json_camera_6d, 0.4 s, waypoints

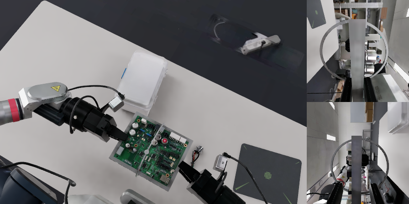R 80 189 754, -75 -63 22, -1 34 94, 41. L -89 109 780, 88 45 -16, 1 -34 -94, 15. Camera 1102, 0 -35 -94
{"right": {"position": [0.080, 0.189, 0.754], "rotation": [0.664, -0.699, 0.264, -0.014, 0.342, 0.940], "gripper": 0.041}, "left": {"position": [-0.089, 0.109, 0.780], "rotation": [0.474, -0.826, 0.305, 0.007, -0.343, -0.939], "gripper": 0.015}}

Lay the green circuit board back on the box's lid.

{"right": {"position": [0.074, 0.184, 0.756], "rotation": [0.663, -0.700, 0.264, -0.014, 0.340, 0.940], "gripper": 0.042}, "left": {"position": [-0.089, 0.109, 0.780], "rotation": [0.474, -0.826, 0.305, 0.008, -0.342, -0.940], "gripper": 0.000}}
